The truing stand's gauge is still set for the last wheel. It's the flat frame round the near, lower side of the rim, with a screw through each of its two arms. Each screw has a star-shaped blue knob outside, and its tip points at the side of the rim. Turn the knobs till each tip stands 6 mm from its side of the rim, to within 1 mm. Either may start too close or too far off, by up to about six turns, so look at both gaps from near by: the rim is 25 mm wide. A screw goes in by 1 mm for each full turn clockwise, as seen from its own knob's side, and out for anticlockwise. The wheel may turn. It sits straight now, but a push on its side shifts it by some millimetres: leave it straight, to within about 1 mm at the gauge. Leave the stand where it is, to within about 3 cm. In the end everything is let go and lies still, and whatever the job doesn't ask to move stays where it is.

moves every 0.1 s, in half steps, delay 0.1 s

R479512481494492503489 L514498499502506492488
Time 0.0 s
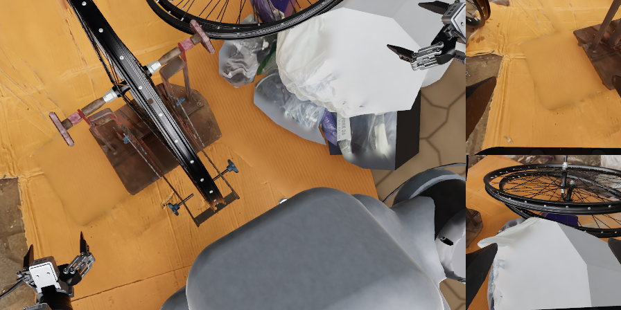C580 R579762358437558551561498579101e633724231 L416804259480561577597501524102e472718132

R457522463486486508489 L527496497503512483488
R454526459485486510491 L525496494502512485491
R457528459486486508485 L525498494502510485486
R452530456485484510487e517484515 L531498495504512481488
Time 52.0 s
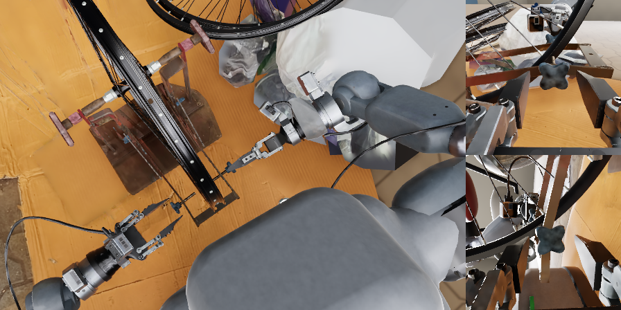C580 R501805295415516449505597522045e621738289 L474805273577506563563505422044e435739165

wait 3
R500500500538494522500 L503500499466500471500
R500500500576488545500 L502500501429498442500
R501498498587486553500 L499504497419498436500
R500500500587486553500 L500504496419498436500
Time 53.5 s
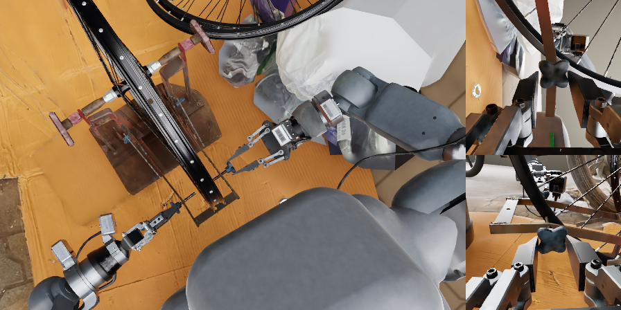C580 R501804294414514452450491586028e619742284 L474804273580504560511401493028e427735168

R500502500414512449493 L499496502579504563491
R500502500412512448493 L497496501580502561491
R502502501415514448490 L497496501580502561490
R502502501415512448490 L497496501580504561490
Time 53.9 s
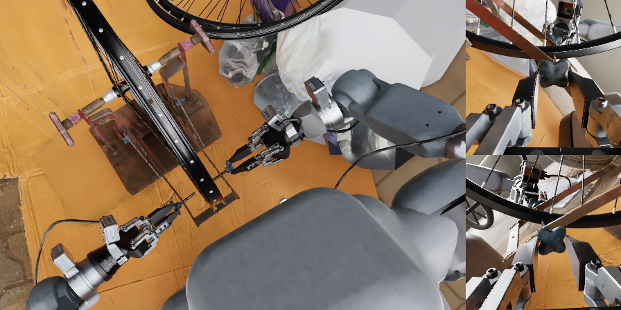C580 R501805295414515451468560573027e619741286 L475805273579506561550436442028e428735167

R500502500415512448504 L499496502579504563490
R502502501414514449500 L500496500579504563490
R502502501450508471519 L500494500547502535517
R500502500484502491519 L500494500514500508517e534518490
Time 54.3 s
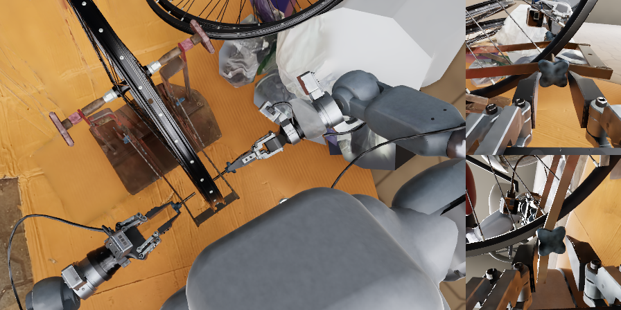C580 R501805295415515449503597524030e620739288 L475805273578506562562504422030e431737166

R500502500534496520515e504486525 L500500500467498474513e520510493
R500502500576490545505e505486524 L496500502430494445500
R505502496589484550500 L497500498419498436500
R501500498588484552500 L501500498419498436500
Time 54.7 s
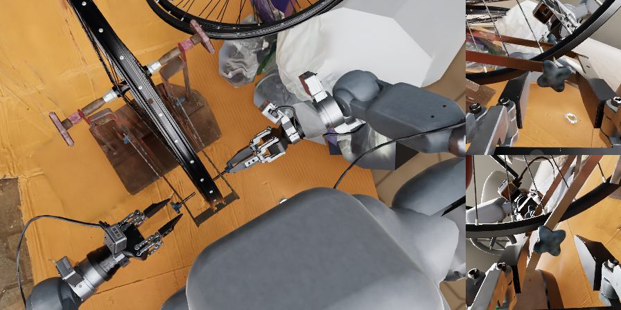C580 R501805295415516450483581556045e620738290 L475804273578506562560462429043e433738165

R499498502587486553500 L501502498419498436500
R499498502587488553500 L501502498419498436500
R500502500588488552500 L498504499419498436500
R501502498588486552500 L499504497417498435500
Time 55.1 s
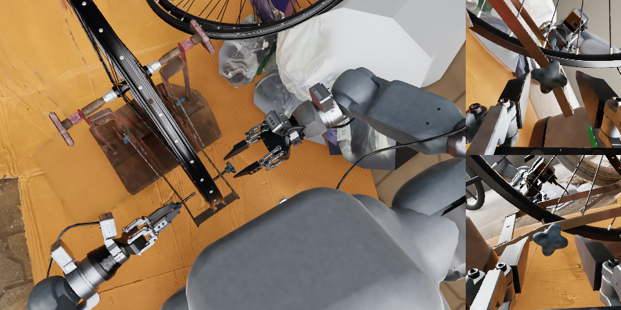C580 R501805295414515451454517587045e620740288 L475803273579504561527408471043e430736167

R498496499546492529475e489520468 L499506497455498466475
R499496502506500506475e491518472 L499504497493500496475e473484510
R499502502460508477482 L498504499536502530482e474486508
R501504503425512454493 L499498497568504554492
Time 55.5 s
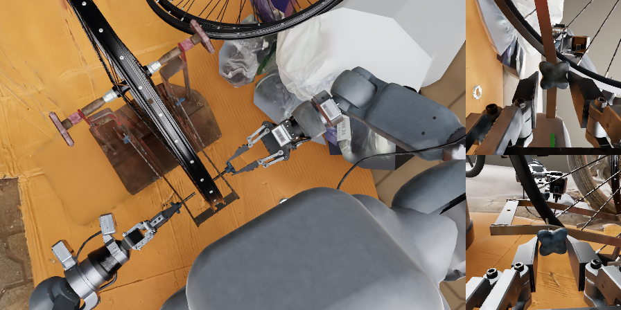C580 R501804294414514451450491586027e619742284 L475804273579504561512401492028e427735167

R502504501413514447493 L498496499577504562492
R502504501413514447493 L498496499579504563492
R503504499415512448504 L498496499579504563490
R503504499414512449500 L498496499578504560490
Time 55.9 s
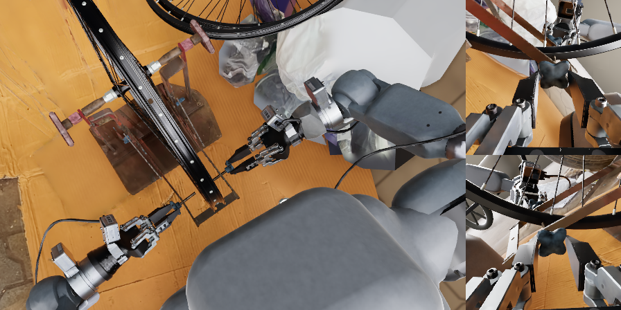C580 R500804295414515451472567569027e620740286 L475805273579507561554443437027e428736167

R503504499414512449500 L498496499580504561490
R504504500413512447500 L498496499580504561490
R503504499449508468520 L498496499546502536518
R503502499484502491519 L498496499515500511518e535516488
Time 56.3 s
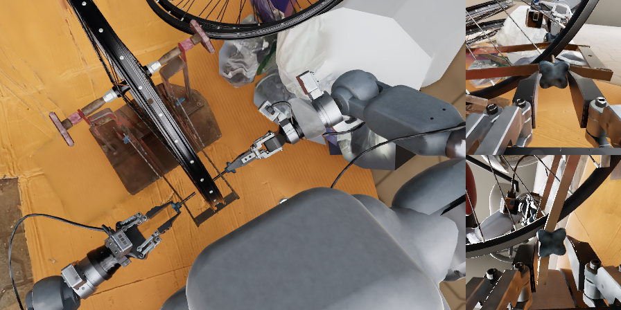C580 R500805295415516449502596526029e620740287 L475805273578506562562500422029e431738166

R502502497497500498515e505488519 L500500500503500502514e531514490
R500502500498500499505e504488521 L495498504
R504504498 L496502500
L496502500
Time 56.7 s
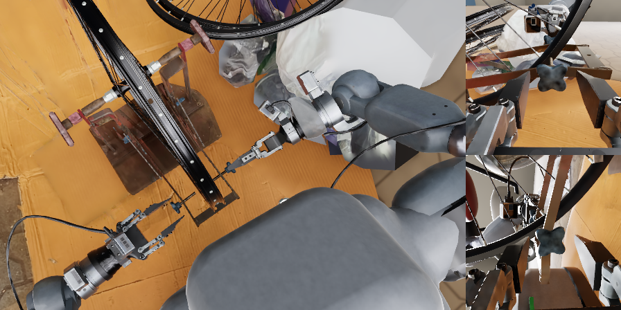C580 R500805295416516449504597522045e620739289 L475805273578506562562505422044e435739165

hold
hold
hold
hold
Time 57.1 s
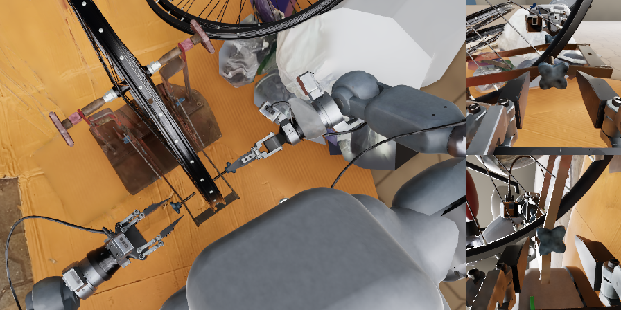C580 R500805295416515449504598522045e620739289 L475805273578506562562505422044e435739165

hold
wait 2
R500500500540494523500 L500500500463498472500
R500500500578488546500 L500500500428496444500
R500498500587486553500 L503500495419498436500
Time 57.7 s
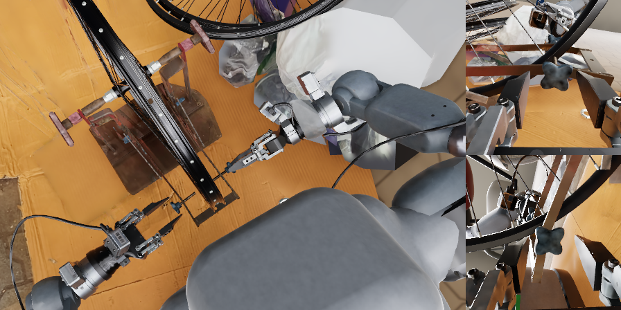C580 R500805295415516450492591542045e620739289 L474805273578506563563481424044e434739166

R500498500587486553500 L506500497419498436500
R499498502587488553500 L504500498419498436500
R498496499587488553500 L504498498420498435500
R499500497588486552500 L504500498419498436500
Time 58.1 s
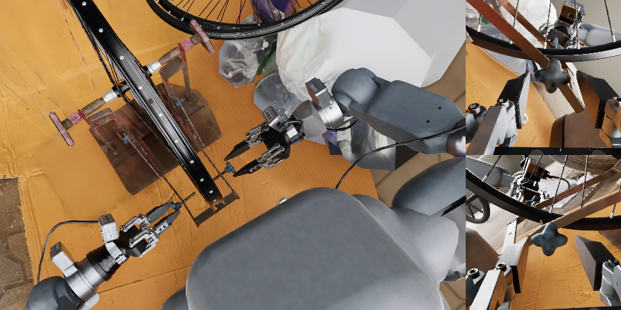C580 R501805295414515451459536584045e620739289 L474803273579505561538417458044e430737166

R498498499588486552500 L502504497419498436500
R496494500547494530474e493518468 L502502497457500466474
R497494498508500507474e494516471 L502504497493502496474e475486511
R499498497459506478482 L500502500536502530482e477486507
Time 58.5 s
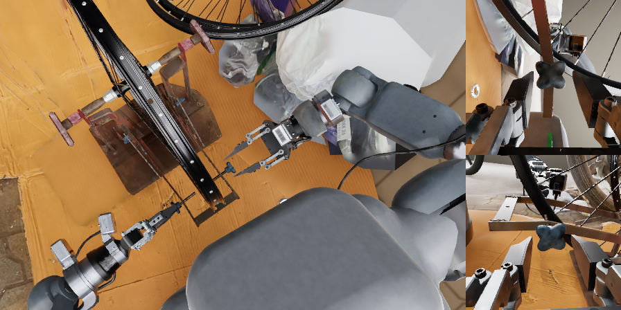C580 R501805295414514452450484585033e619741285 L474803273580504560507400498032e429736167

R500498500424512455493 L501498498568504554491
R500498500414512449493 L500496500577504562491
R500498500414512449493 L500496500579502563491
R500498500414512449490 L500496500580504561490
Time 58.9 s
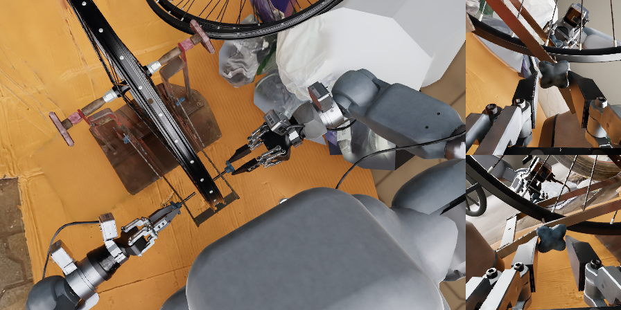C580 R501805295414515451461544581027e619741286 L475804273579506561542422453028e427735168

R499500502414512449490 L500496500580504561490
R499500502415514448490 L500496500580504561490
R499500502415514448504 L500496500578502560490
R499500502451508469519 L500496500546500536517
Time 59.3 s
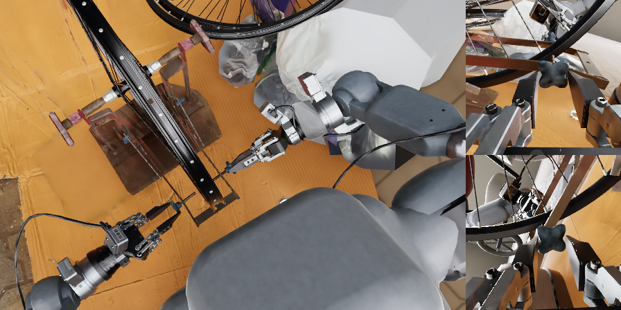C580 R501805295415515449501596528027e620740288 L475805273578506562562497422028e431737166

R499502502486502492519 L500496500513500510517e534516490
R497500501498500499515e504484528 L500498500467498474514e519510495
R498498499500500500505e507478536 L498498503431494443500
R502502497 L501500494419498436500
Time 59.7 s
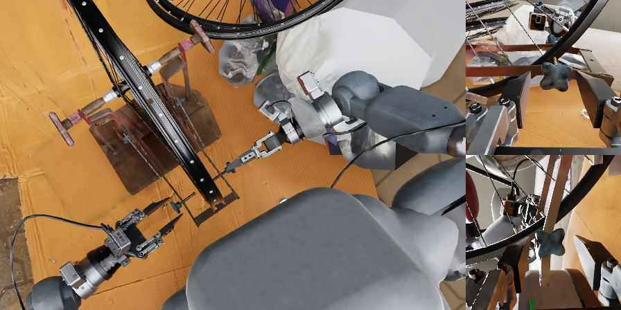C580 R500805296415516450504597523045e620739289 L474804273578506563563481424043e434739165

R500498493 L502500497419498436500
Re502484529 L502500497420498435500
Re503476539 L505500499420498435500
L502502497419498436500
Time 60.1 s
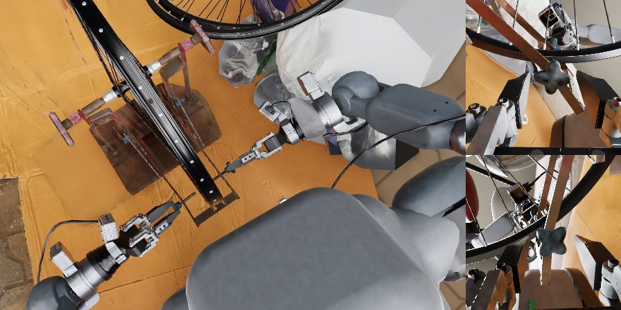C580 R500805295415515449504597523045e621737292 L474803273579505561537417458044e430737166

L500502496419498436500
L502502497456500465474
Re500480535 L504502498493502496474e472486512
Re498478538 L500502500536502530482e476486509
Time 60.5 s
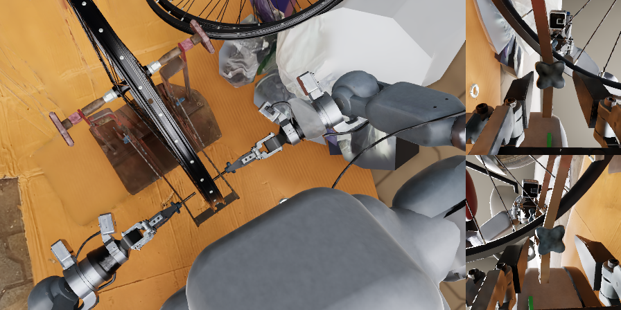C580 R500805295415515449504597523045e621735295 L474803273580504561506400498032e429736167

R503504499 L501498498570504555492
L500498500579504563491
L500496500577504562491
Re497482528 L500496500579504563490
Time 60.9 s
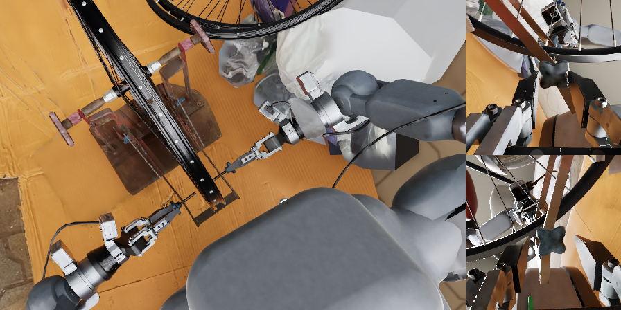C580 R500805295416516449504597523045e621733299 L475804273579506561546428447028e428735167

R502500504e497480533 L500496500580502561490
R503504502 L500496500580502561490
L500498500580504561490
L500496500546502536518
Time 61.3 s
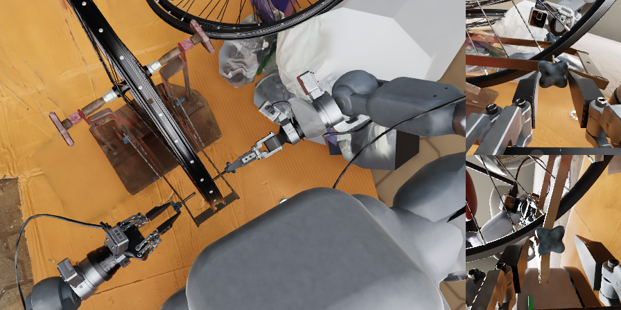C580 R501805295416516449504597523045e621731302 L475805273578506562562488423027e431737166

Re496486523 L500496500513500510518e534516490
Re497486521 L500498500503500502514e530514492
L498498503
hold
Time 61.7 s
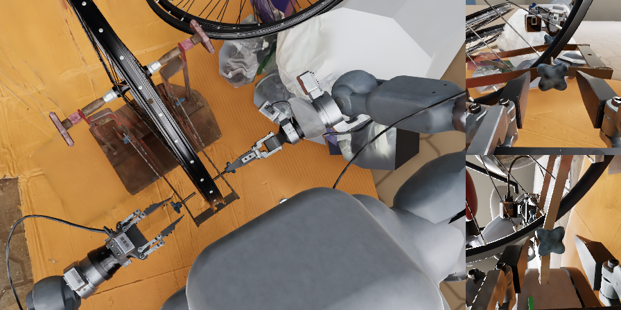C580 R500805295416516449504597523045e620730304 L475805273578506562562505422044e435739165

hold
hold
hold
hold
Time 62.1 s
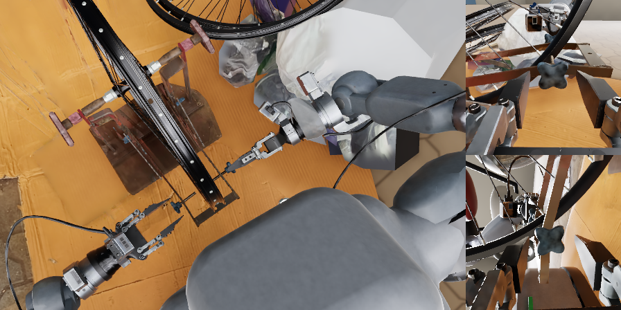C580 R500805295415516449504597523045e620730304 L475805273578506562562505422044e435739165

hold
hold
R516498512502504497500 L500500500463498472500
R531496523504506493500 L500500500428496444500
